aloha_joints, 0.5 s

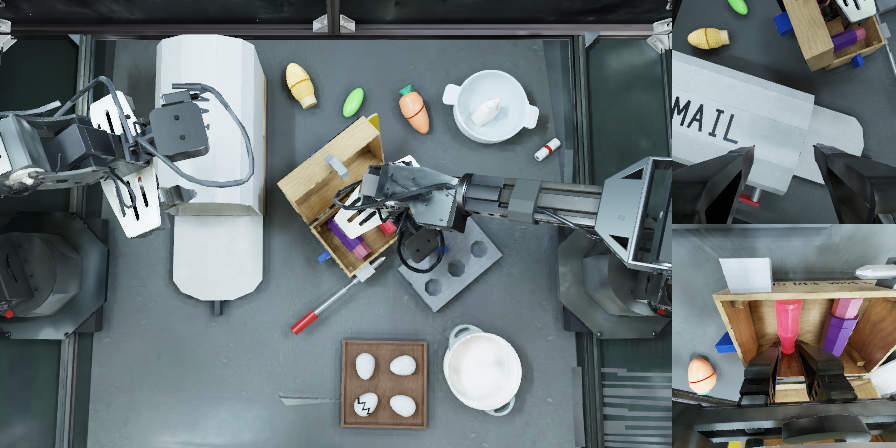R joints -16 22 15 -3 49 -142, 124 -61 20, 6 5 -100, -63 78 0, 17. L joints 25 -23 25 -3 66 6, 123 187 243, 11 -35 -93, -95 -31 1, 45. Camera -8 0 851, 11 -1 -99, 0 -100 1
[0.430, -0.408, 0.444, -0.044, 1.155, 0.101, 0.74, -0.281, 0.378, 0.265, -0.060, 0.852, -2.471, 0.28]

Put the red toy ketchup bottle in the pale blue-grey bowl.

[0.430, -0.408, 0.444, -0.044, 1.155, 0.101, 0.75, -0.278, 0.295, 0.212, -0.052, 0.989, -2.486, 0.00]
